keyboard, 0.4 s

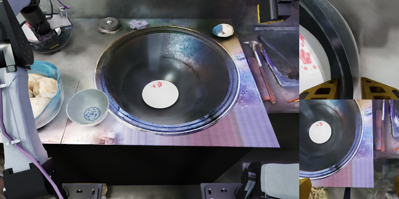R 268 217 337, -1 87 49, 100 1 0, 93. L -384 485 610, -12 94 32, 56 33 -76, 19. Camera 544, -1 82 57, 100 1 0

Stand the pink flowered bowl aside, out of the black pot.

L> d27 r2 s15 k1 q3 x19
